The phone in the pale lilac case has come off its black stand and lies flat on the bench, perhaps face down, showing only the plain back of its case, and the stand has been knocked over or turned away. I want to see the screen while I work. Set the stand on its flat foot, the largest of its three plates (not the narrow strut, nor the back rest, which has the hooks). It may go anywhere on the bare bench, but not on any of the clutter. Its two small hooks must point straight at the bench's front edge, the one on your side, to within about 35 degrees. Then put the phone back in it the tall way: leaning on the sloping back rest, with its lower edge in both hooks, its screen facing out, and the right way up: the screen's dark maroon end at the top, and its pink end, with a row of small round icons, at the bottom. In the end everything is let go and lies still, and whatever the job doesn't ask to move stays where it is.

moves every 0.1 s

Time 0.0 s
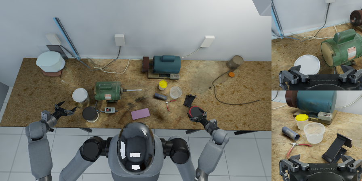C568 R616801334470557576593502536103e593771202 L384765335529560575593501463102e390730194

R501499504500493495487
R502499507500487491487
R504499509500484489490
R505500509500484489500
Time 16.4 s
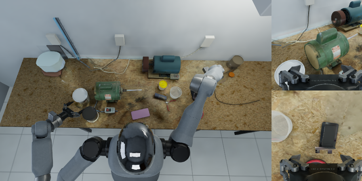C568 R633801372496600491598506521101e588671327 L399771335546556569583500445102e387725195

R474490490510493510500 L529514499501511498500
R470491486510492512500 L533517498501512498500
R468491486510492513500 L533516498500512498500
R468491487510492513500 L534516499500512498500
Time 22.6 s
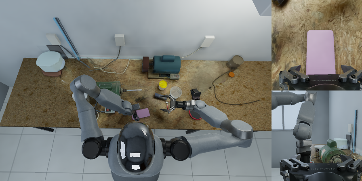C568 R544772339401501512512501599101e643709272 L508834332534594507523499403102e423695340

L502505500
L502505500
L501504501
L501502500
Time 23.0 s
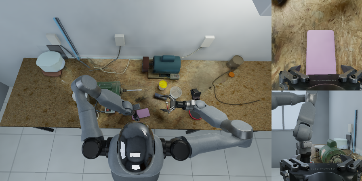C568 R544772339401501512512501599101e643709272 L508835332534594507524499403102e424696340

hold
hold
hold
L500500499501501500462
L500500500501501500462
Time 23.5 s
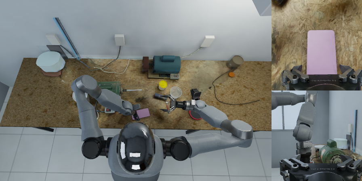C568 R544772339401501512512501599101e643709272 L508835332534594508523500403085e424696340

L500500499500500500470
L500500499500500500488
L500500500500500500489
L500500500500500500489
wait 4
L502483501500501497490
L504465502500502494490
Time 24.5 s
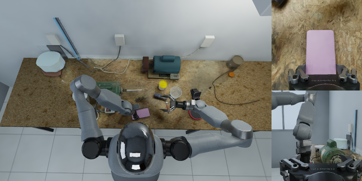C568 R544772339401501512512501599101e643709272 L508832332536593507522499403076e421694339

L508459506501504488490
L513463506502505484490
L510468506501505483490
L510468505501505483490e461502479
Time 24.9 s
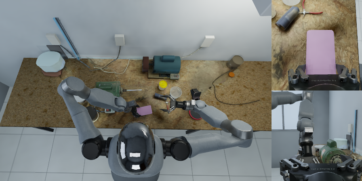C568 R544772339401501512512501599101e643709272 L513817334556583505514496401076e407689332

L509468508502504483490e463505479
L512467507501505482490
L512467507501505482490
L509469512502504483490
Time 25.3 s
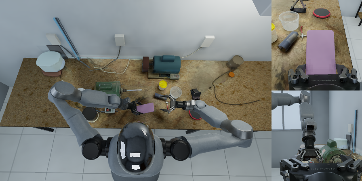C568 R544772339401501512512501599101e643709272 L518804336575566501506495400076e395692325

L509469511502504483490
L509469510502505483490
L510468511502505483490
L510467512502504483490e487518493
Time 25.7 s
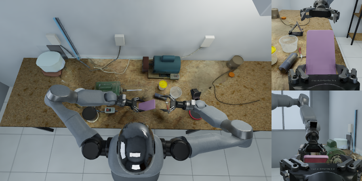C568 R544772339401501512512501599101e643709272 L522792338589546495497496400076e389696321

L510468511502504483490e489520495
L510467511502505482490
L510467511502505482490
L509468513502504483490
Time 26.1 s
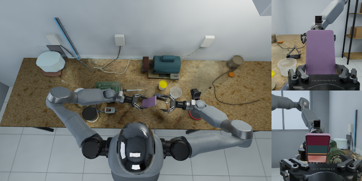C568 R544772339401501512512501599101e643709272 L526779341597522489489499401076e387703321

L505481509501502490490
L502493506501500497490
L500498502
L501497501
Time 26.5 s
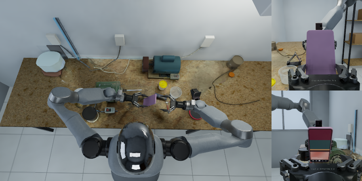C568 R544772339401501512512501599101e643709272 L527776342598517488488500401076e388705322

L501497501
L501497501
L500497500
L500498500
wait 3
R491497502
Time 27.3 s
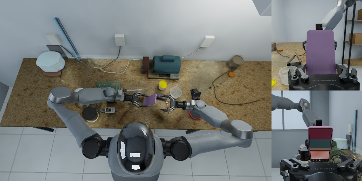C568 R544772340401501512512501599101e643709272 L527776342598517488488500401076e388705322

R483493503
R477491502
R476491503500500501500e500505502
R485494502e501508498
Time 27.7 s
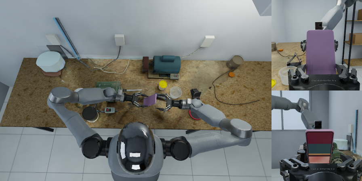C568 R536770341401501512512501599101e642710274 L527776342598517488488500401076e388705322

R488497501
R487499502
R485498500
R491499500
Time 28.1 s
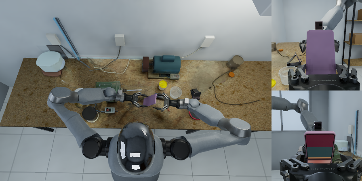C568 R531769341401500512512501599101e642711275 L527776342598517488488500401076e388705322

R493500500
R492500501e500505501
R491500500e500505501
R493499501
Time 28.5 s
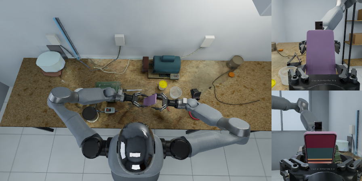C568 R529769342401500512512501599101e642712276 L527776342598517488488500401076e388705322

R494500501
R493500501
R493500500
R495500500
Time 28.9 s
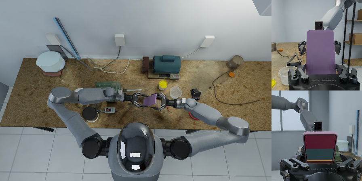C568 R526769342401500512512501599101e642712278 L527776342598517488488500401076e388705322

R498500500
hold
hold
hold
R500500500500500500463
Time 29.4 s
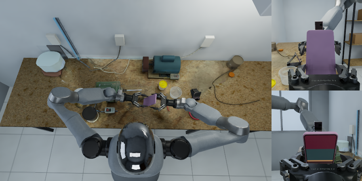C568 R526769342401500512512502599097e642712278 L527776342598517488488500401076e388705322

R500500500500500500463
R500500500500500500471
R500500500500500500489
R500500500500500500489
R500500500500500500488
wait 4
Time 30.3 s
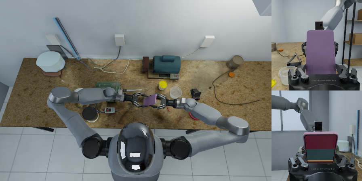C568 R526769342401500512512501599076e642712278 L527776342598517488488500401076e388705322

L500500500500500500527
L500500500500500500527
L500501500500500500522
L500502500500500500507
